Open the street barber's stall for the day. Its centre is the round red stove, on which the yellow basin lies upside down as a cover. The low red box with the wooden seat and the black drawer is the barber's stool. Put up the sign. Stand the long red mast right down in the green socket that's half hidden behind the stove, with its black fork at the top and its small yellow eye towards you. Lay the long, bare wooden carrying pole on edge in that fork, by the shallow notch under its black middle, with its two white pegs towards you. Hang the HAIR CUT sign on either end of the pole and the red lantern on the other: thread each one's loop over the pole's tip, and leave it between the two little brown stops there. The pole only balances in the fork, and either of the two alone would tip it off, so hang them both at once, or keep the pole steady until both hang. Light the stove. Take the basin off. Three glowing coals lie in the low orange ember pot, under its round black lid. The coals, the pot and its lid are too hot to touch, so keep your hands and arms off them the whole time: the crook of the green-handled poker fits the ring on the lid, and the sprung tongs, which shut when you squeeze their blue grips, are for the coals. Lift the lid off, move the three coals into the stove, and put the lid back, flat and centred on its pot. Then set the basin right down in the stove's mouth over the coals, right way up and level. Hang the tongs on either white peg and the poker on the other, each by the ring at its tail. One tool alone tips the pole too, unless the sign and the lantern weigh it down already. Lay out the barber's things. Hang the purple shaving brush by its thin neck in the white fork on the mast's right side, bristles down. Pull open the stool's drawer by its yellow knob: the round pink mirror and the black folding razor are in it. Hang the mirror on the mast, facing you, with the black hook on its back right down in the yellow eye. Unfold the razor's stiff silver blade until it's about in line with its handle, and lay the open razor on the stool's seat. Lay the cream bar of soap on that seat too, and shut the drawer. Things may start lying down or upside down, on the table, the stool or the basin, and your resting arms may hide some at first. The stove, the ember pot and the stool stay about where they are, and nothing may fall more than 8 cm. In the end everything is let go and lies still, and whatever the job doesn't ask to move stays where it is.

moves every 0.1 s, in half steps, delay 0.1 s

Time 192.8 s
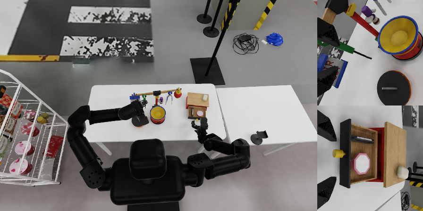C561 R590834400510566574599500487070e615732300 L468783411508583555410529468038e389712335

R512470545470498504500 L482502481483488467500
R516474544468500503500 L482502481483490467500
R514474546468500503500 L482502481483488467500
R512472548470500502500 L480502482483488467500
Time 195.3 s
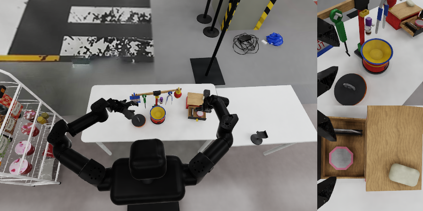C561 R595830417503597525599500488070e594728334 L459783402546582534445557439038e370721317

R502538502
R502528502
R502522502
R502520502
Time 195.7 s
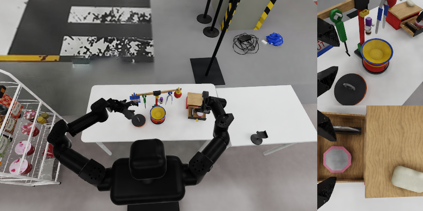C561 R595835418503597524599500488070e590730336 L459783402546582534445557439038e370721317

R502520502
R500518502
R502518502
R502518502
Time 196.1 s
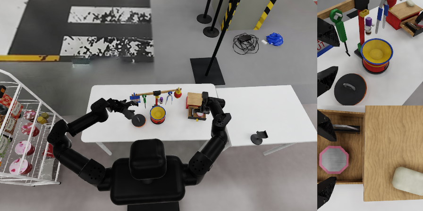C561 R595838419503597524599500488070e588732337 L459783402546582534445557439038e370721317

R502514500
R502508498
R502504498
hold
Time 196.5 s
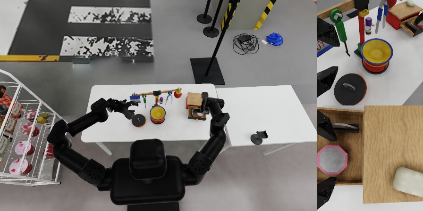C561 R595840419503597524599500488070e586733338 L459783402546582534445557439038e370721317

hold
hold
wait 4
R500500500500502502460
R500500500500502502460
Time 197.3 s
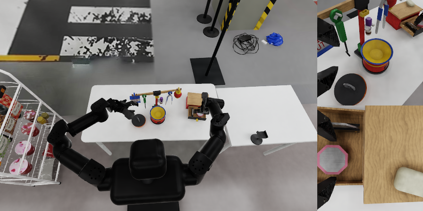C561 R595840418503597524599500488066e587733338 L459783402546582534445557439038e370721317

R502500500500500500460
R500500500500500500460
R500500500500500500460
R498500500500500500460
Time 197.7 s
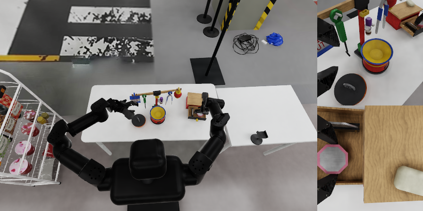C561 R595840419503597524599500488057e587733337 L459783402546582534445557439038e369721317

R492470502504500501490 L495500495494496491500
R484442501508500500490 L490500490490492482500
R479422509511498502490 L480500492489490478500
R452436512521496502490 L481500490487490476500
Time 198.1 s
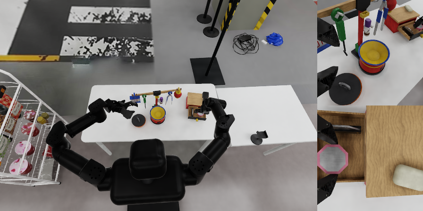C561 R595834418504596527599500487057e594731333 L458783401552579532452558435038e368722315

R433452512529494502490 L479500488487490476500
R433474500523494503490 L482500492490492480500
R433476500525494503490 L482500492488492480500
R431470505529494502490 L483500487487490476500
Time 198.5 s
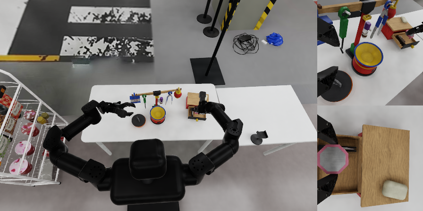C561 R584825420503590543599502489058e604729323 L455783398563572528465559427038e365723309

R440478499523494501490 L482502492490492480500
R437476501523496501490 L481504490488492480500
R435472504529496502490 L483500489487490476500
R439476501525496503490e511520475 L480502492488490482500
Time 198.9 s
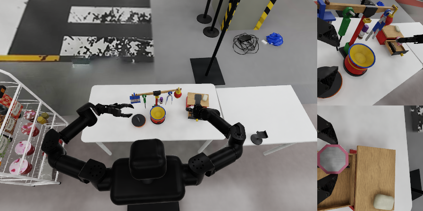C561 R573819422501580560600504492058e608730316 L453782396573563526479557420038e363725306

R442480496523496501490e506522480 L481502490488492482500
R435472504529496502490 L483500487487492476500
R440478499523496501490 L481504490490492480500
R442480496523496501490 L481506490488490480500
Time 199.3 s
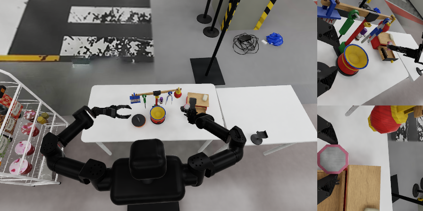C561 R561814423499567574600506496058e609734313 L450782393580554526493552415038e362726302

R435474502527496502490 L483502485485490477500
R438482497521496504490 L481506488488492482500
R438484497523496501490 L481506488488492480500
R435476502529496500490 L483502487487490476500
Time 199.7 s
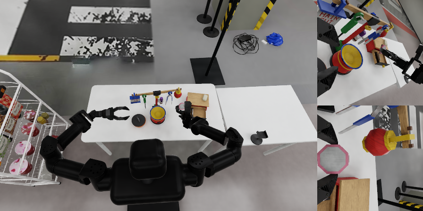C561 R550808423497553585600507499058e608738313 L447781391586543526505544410038e361728299

R438484497521496502490 L481508488488492482500
R444484496521496502490 L483506487488492480500
R439474501529496502490 L483502485487492476500
R445484500523496501490e473544508 L483510485488494482500
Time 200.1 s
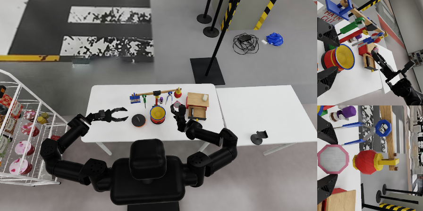C561 R538802424495535594600506503058e603744316 L444780389591531529518535408038e360730297

R445486500521498502490 L484508485488492480500
R442474504527498502490 L483502485485490477500
R443478502523496501490 L484508485486494481500
R449484503523498501490 L484506485488494480500
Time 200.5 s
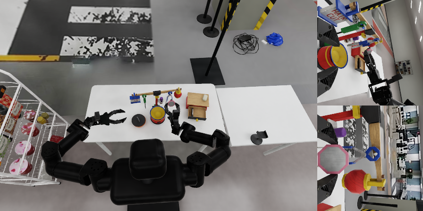C561 R525797424492516598600506508058e595753319 L440781386593518532528521406038e360732294

R442474504529498502490 L484502485487492476500
R445482502523496501490 L488508482488494482500
R449484503522498499490 L486506485488492482500
R450478505525498501490 L485502487487492478500
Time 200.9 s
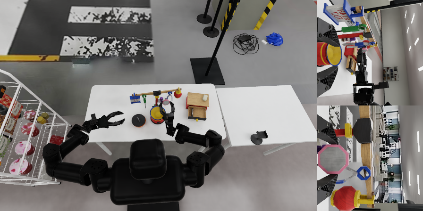C561 R515792425490499599599505510058e588760321 L438781385593508536535510407038e360734293

R447482501523498501490e449538503 L488506482488494480500
R476492501512500499490e471526498 L494506489494498489500
R482492504509500502490 L501502494
R478486505513500501490
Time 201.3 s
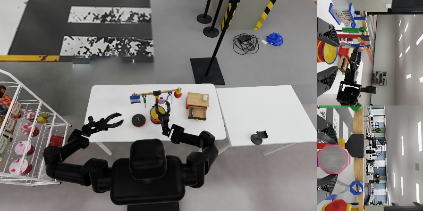C561 R507789425488487598599504512058e580765322 L435781383592500539539500408038e360735291

R472486502513498501490
R480492502510500500490
R486492503508500500490
R486492501506500501490
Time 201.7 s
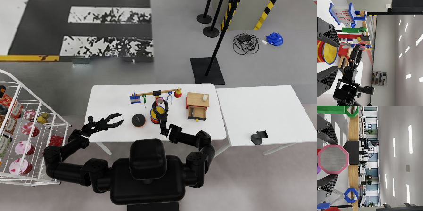C561 R503787426487479597599503514058e575768323 L435781383592500539539500408038e360735291

R488492503506500501490
R486492501506500501490
R486492501506500501490
R492494502
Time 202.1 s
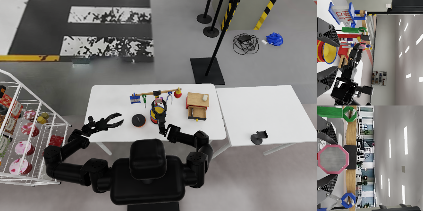C561 R500786426487475596599502514058e572769324 L435781383592500539539500408038e360736291

R498496502
hold
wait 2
R499498506
R496500511498500502490
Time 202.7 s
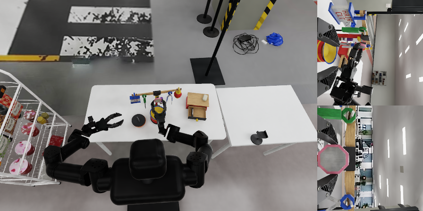C561 R499785426487474596599502514058e571769324 L435781383592500539539500408038e360736291

R498500511
R499498513
R497496515
R497496513
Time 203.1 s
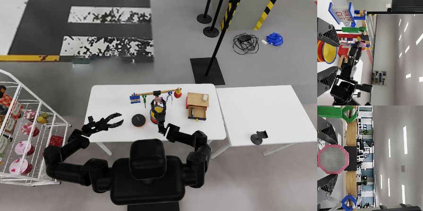C561 R499786428487475596599503514058e569770325 L435781383592500539539500408038e360736291

R497496513
R499496515
R499494513
R500500508
